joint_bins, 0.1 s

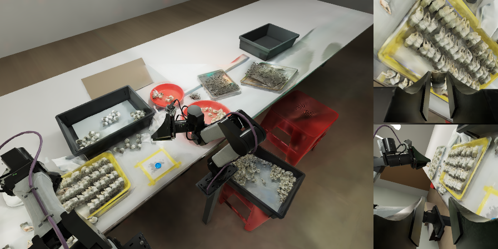R joints -3 70 13 58 -59 67, 257 -100 180, 56 83 1, 34 -21 -92, 39. L joints 9 78 67 -49 -9 -32, 307 309 158, 46 24 -86, 65 -74 14, 25. Camera -211 120 837, 50 -42 -76, -65 -76 0

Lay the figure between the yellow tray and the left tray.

128 129 128 130 127 128 118 139 128 128 128 135 142 0
